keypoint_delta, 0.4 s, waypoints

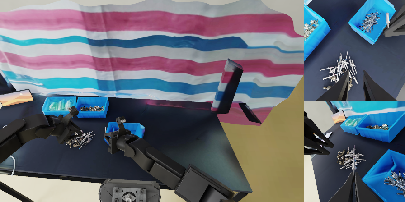R -168 789 431, -78 37 50, 62 46 64, 3. L -278 776 440, 55 78 30, 55 -7 -83, 21. Camera 883, 2 79 62, 100 -3 0

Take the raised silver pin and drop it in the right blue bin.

R532495531522541503519530498 L542515512412546514419516525
